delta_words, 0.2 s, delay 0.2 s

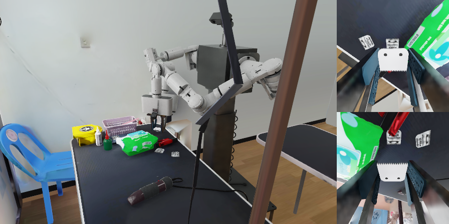R -49 511 1164, -14 92 -37, 94 0 -35, 46. L -57 514 1141, 1 100 0, -94 0 34, 44. Camera 653, 0 34 94, 100 0 0

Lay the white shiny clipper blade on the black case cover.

R right 0 tipaway 0 close 7 L right 0 tipaway 0 close 7
